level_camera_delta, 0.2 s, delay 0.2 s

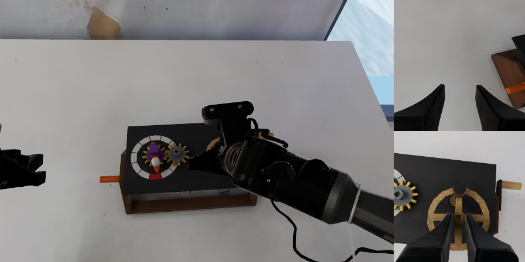R 72 503 256, -5 86 51, 99 -3 15, 15. L -311 486 234, 14 75 65, 98 0 -20, 39. Camera 683, 2 85 52, 100 -2 0

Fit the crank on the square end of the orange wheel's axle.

R494495520500499502485 L500500500500500500501
